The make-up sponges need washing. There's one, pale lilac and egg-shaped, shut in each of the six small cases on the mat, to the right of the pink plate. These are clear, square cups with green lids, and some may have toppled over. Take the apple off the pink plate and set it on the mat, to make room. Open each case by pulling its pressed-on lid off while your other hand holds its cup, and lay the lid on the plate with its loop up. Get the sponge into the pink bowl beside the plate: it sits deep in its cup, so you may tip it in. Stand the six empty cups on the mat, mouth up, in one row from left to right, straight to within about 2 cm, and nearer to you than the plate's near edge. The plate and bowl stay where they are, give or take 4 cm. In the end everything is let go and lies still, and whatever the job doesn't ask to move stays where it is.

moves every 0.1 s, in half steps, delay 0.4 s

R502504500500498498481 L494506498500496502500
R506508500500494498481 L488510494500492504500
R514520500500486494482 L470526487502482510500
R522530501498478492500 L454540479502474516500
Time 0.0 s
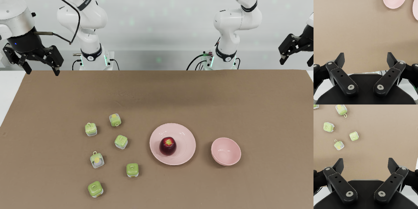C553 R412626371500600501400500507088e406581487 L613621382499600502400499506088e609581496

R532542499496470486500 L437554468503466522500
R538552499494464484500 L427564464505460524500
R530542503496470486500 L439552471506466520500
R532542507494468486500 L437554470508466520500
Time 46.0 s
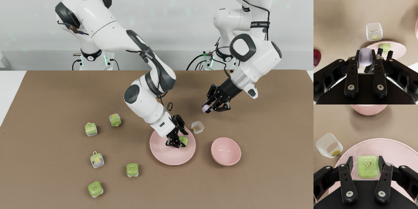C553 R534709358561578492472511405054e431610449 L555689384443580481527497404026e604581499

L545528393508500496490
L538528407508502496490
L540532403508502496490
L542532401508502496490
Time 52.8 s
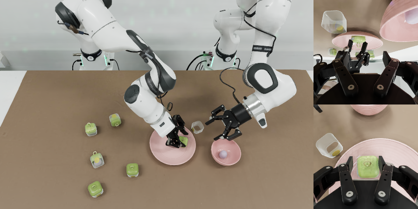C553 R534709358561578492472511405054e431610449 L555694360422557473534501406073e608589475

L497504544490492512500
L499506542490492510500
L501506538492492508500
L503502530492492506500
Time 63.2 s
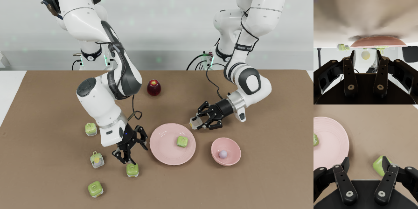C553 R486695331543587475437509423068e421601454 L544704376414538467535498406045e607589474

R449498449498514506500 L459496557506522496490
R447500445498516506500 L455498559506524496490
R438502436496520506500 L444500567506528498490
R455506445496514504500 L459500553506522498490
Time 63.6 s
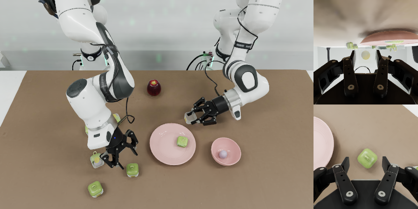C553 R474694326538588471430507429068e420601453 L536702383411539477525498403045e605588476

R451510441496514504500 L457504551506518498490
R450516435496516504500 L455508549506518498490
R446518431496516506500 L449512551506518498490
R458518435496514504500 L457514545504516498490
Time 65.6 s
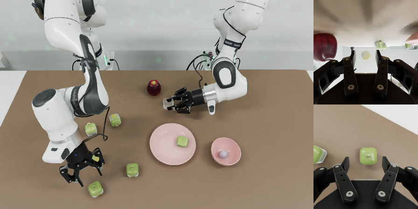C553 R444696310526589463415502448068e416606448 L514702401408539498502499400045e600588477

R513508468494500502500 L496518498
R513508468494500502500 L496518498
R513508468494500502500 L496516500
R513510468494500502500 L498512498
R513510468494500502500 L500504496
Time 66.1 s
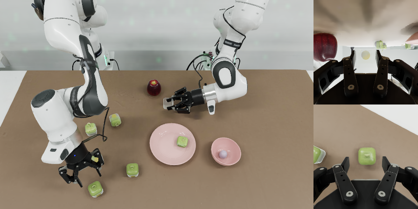C553 R444696310525589462415502448068e416606447 L514702401408539498502499400045e600588477

R513508470494500502500 L502500494
R513506474494500502500 L502498494
R513502476 L502498494
R513502478 L502498494
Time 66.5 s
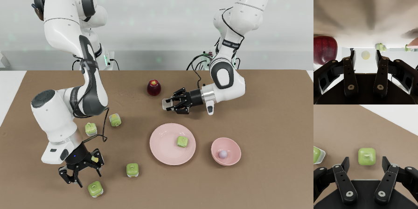C553 R444696309525589462415502448068e416607447 L513705402408540498502501400045e600589476

R513502478 L502498494
R513502478 L500498494
R513502478 L500498496
R513502478
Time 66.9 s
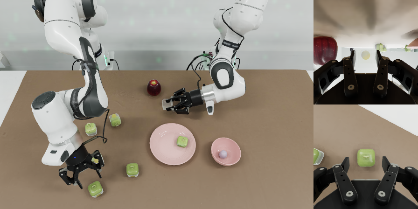C553 R444697309525589462415502448068e416608446 L513705402408540498503501400045e600589476

R513502478
R510504480
R508504486
R504502492
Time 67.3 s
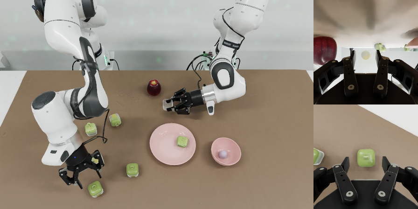C553 R444697308525589462415502448068e416608446 L514705401408540497503500400045e600589476

R500500496
hold
hold
hold
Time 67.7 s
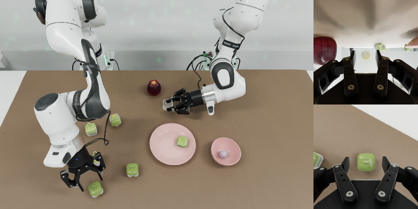C553 R446698306525588460415501448068e417609445 L513705401408540497503500400045e600589475

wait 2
R498506500 L500506500
R498512500 L500510500
R498526500 L500522500
R498536502 L500528500
R500536502 L500528498
R500536502 L500526498
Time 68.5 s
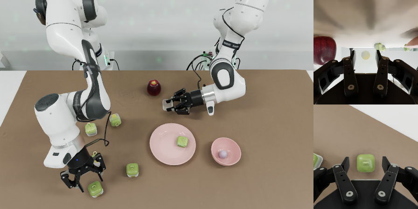C553 R446698306525588460415500448068e417610445 L513705401408539497503500400045e600589475

R502530504 L500524496
R504526504 L500520496
R504522506 L500518496
R504520506 L500514496
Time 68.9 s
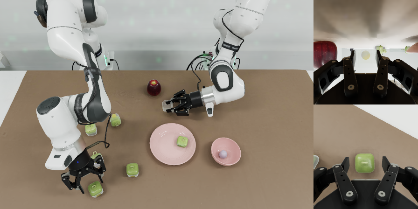C553 R445702305524588460414500448068e417611444 L513708401408539498502501400045e600591473

R504520506 L502514496
R504520506 L502514496
R504516506 L502512496
R504510506 L502508496
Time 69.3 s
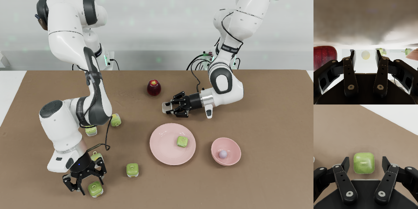C553 R445705305524588460414500449068e417613443 L513711401408539498502501400045e600592470

R504506506 L502504496
R504502506 L502502496
R504500506
R502502506
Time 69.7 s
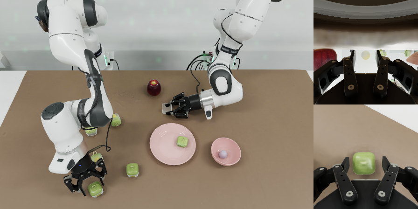C553 R445708305523588460414500449068e417614442 L513713401408539498502501400045e600593469

R500502506
R498500506
R498500506
R498498504
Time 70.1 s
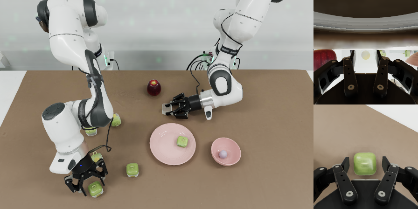C553 R446708305524588460414500449068e417614442 L513713401408539498502501400045e600593468

R498498504
R498498504
R498498504
R498498504
R498498504
R498498504
R500498504
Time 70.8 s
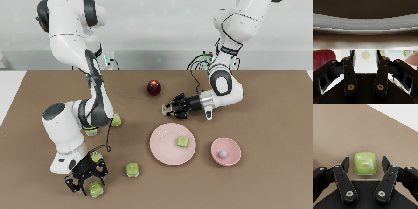C553 R446708305524588460414500448068e417614442 L513713401408539497503500400045e600593468

R500498504
R502498504
R500496504
R500496504
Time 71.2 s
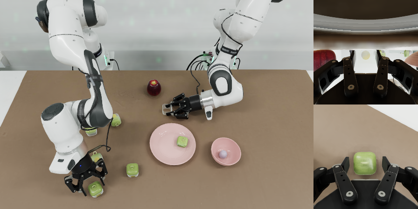C553 R445709305525588460415500448068e417614442 L513714401408539497503500400045e600593468

R500496504
R500496504
R500496504
R498496504
R498496502500500500460 L500498504500502500540
R498496502500500500460 L500498504500502500540
R498498502500500500460 L500498504500502500540
R498500502500500500472 L500498502500500500533
R498500500500500502475 L504498500500500500519
R500500500502500502475 L504498498500500500506
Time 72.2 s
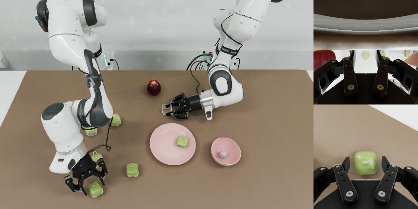C553 R446708306525588460415500448057e417614442 L513714401408539497503500400050e600593468

R500500500502500502475 L504498500
L504498500
hold
hold
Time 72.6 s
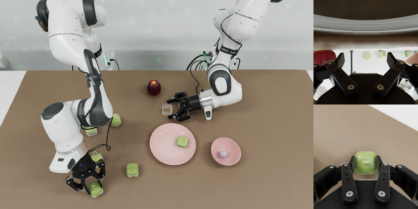C553 R445708306525588460415500448045e417613442 L513714401408539498502500400088e600593468

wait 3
R498488500 L502496500
R498476498 L502494500
R502448500500498500490 L504488500
R506424504 L504482500
R504432504500498502490 L504482500
R512428516500494502490 L504474500
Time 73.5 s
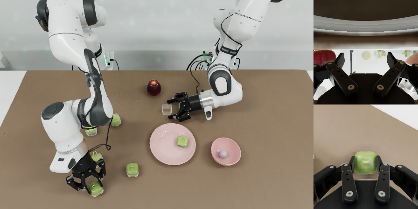C553 R446708306525588461415500447045e417613443 L513714401408540498503500400088e600593468

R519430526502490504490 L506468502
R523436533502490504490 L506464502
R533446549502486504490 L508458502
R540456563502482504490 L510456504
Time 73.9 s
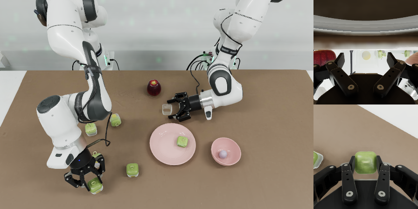C553 R447699307526588461416501446045e417609445 L513714401408540498503500400088e600593469

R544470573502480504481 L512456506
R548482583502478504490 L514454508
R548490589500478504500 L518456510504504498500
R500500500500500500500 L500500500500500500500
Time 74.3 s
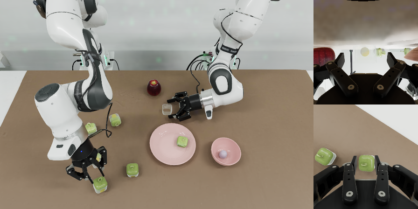C553 R451688311527589463419501441035e417605449 L513711400408539497503499400088e600592470

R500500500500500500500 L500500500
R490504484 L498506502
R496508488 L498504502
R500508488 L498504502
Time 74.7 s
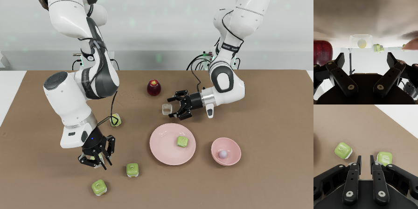C553 R459685321530590467425501434020e418599455 L513707398408538496503498400088e600591472

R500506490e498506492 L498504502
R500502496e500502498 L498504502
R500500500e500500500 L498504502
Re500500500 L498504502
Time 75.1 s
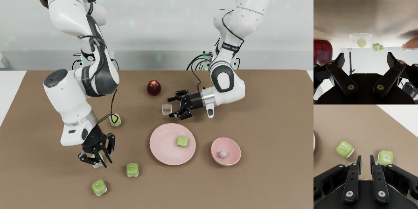C553 R459684321530590467425501434020e418598456 L513706398408538496503498400088e600591473

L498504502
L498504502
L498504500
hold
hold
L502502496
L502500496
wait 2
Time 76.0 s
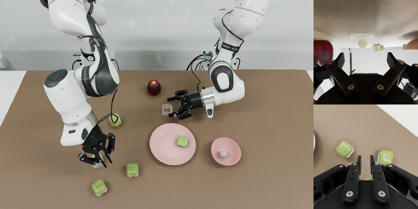C553 R459684321530590467425501434020e418598456 L513707399408539496503498400088e600591472

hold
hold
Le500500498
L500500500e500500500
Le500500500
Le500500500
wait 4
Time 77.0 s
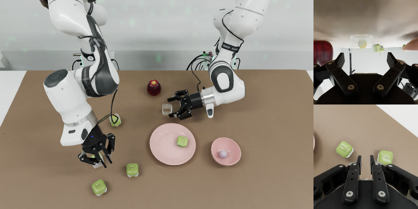C553 R459684321530590467425501434020e418598456 L513707399408539496503498400088e600591472

R498502498 L502490502
R494506494 L506480504
R488518486500506500500 L512458502500504500500
R483528476498510500500 L518438500500508498500
R479538467498512500500 L524420491502518498500
R477544463498512500500 L526414485504524496500
R479544463498512500500 L528420481504524496500
R485532468498508500500 L524444487504518496500
R489526470498506500500 L520460488504518496500
R491522470498506500500 L516472492506518496500
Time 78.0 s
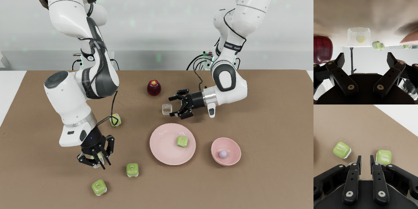C553 R457686320529589465422501437020e418599455 L514702397408538499500497400088e601590474

R491518470498506500500 L514476490506520498500
R491518470 L514480486508518498500
R491520470498504500500 L514486486508518498500
R493516470 L512494488508514498500
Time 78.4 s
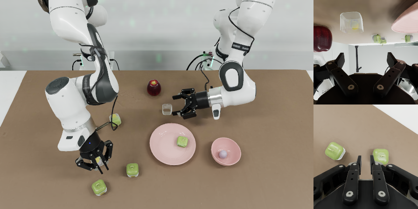C553 R455691318527589463419500441020e418601453 L517694393408539506492496400088e603589475

R493516470498504498540 L510496488508514496500
R495516470500504498540 L510496488508514496500
R495516470500504498540 L512494490508514496500
R497512470498504498532 L512494494508512496500
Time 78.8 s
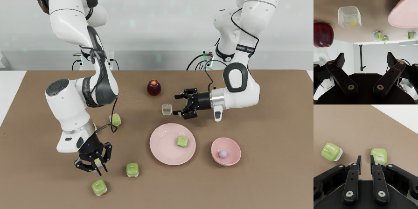C553 R454692316526589462418500443020e418602452 L518691391409539512486496401088e604590473

R499510472498502500519 L512498498508510496500
R501508474498502500506 L510500502508508496500
R501508474 L510500504506508496500
R501506476 L510500504506506496500
